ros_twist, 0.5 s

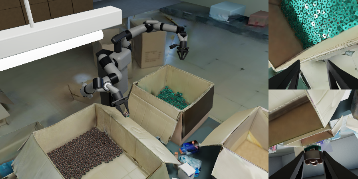R 419 -558 1176, 67 -33 -67, 61 75 24, 29. L 496 223 1203, 16 -41 -90, -62 67 -42, 42. Base. Camera 958 -1471 2072, -39 73 -56, 88 47 0

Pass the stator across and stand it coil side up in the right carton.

right_twist: {linear: {x: -0.038, y: -0.192, z: -0.210}, angular: {x: -0.33, y: 0.30, z: -0.30}}
right_gripper: {position: 0.023}
left_twist: {linear: {x: 0.006, y: 0.160, z: -0.008}, angular: {x: 0.57, y: -0.66, z: -0.28}}
left_gripper: {position: 0.043}
cmd_vel: {linear: {x: 0.000, y: 0.000}, angular: {z: 0.000}}
